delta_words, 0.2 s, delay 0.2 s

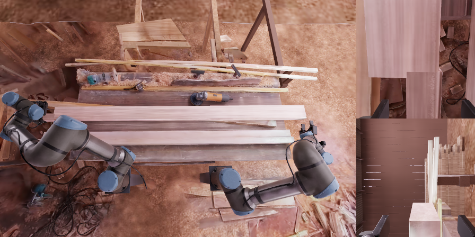R 939 1277 377, 12 0 99, 0 100 0, 84. L -868 1241 403, 0 100 0, 2 0 -100, 87. Camera 1357, 2 95 30, 100 -2 0

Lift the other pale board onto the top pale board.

R left 23 down 2 away 5 tipaway 0 close 7 L down 14 close 7
